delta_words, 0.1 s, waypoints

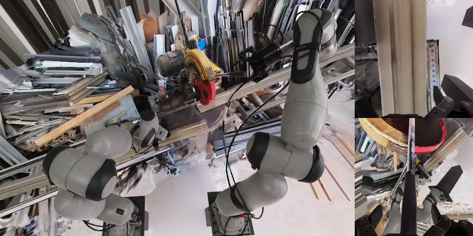R 259 649 578, -77 62 -14, 60 63 -50, 86. L -139 1156 466, 0 100 1, 32 1 -95, 89. Camera 1266, 0 87 49, 100 0 0

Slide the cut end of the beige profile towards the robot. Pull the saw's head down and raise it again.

R right 50 up 40 away 10 tipaway 0 open 3 L up 50 ccw 1 open 1
